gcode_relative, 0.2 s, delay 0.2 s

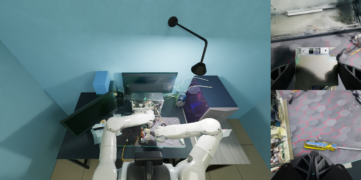R 321 -145 82, 28 -9 -96, -34 -94 -1, 0. L 491 -66 52, 34 -6 -94, -18 -98 0, 68. Camera -50 56 1165, 65 -1 -76, -3 -100 -1

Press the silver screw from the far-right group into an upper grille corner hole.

T1 G91 G1 X5.3 Y-4.8 Z-6.2 A0.4 B3.1 C4.3 S10.0
T2 G91 G1 X0.0 Y0.0 Z0.0 A0.0 B0.0 C0.0 S26.8
